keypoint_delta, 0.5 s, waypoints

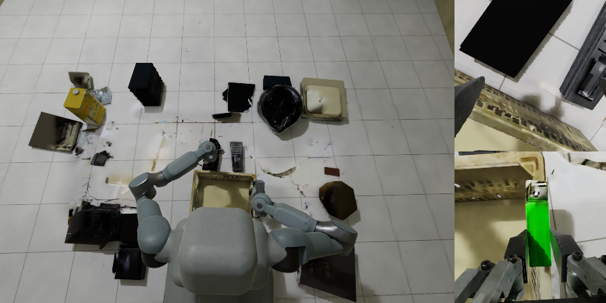R 191 1272 200, 4 93 37, 100 -1 -8, 22. L -58 1287 404, 11 98 15, 86 -17 48, 101. Camera 1464, 1 94 33, 100 -2 0

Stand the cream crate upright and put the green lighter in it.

R434574489521499497476500501 L481581527512500489471473618
